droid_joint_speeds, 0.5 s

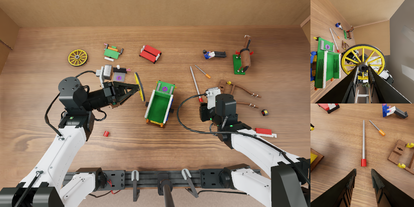R joints 11 78 20 11 -1 0, 306 -195 54, 67 13 -73, 18 -98 -1, 36. L joints -1 73 32 29 72 -69, 292 91 259, 31 -95 -6, -15 -11 98, 23. Camera 59 26 791, 32 0 -95, -2 -100 0

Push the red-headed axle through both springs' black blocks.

[0.00, 0.00, 0.00, 0.00, 0.00, 0.00, 0.61, 0.03, 0.06, -0.15, 0.31, 0.04, -0.02, 1.00]
